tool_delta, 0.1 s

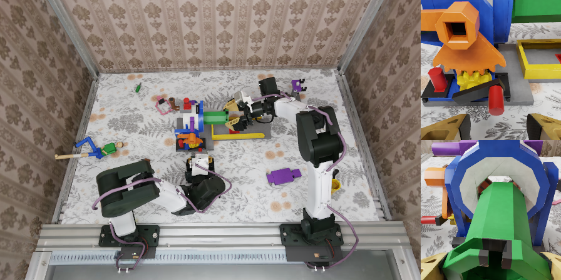R 38 831 564, -96 25 -9, -9 2 100, 63. L -63 877 412, -3 25 97, 100 1 3, 42. Camera 948, -3 87 49, 100 3 0

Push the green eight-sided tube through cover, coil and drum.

R506498496502502497459 L500500500500500500499
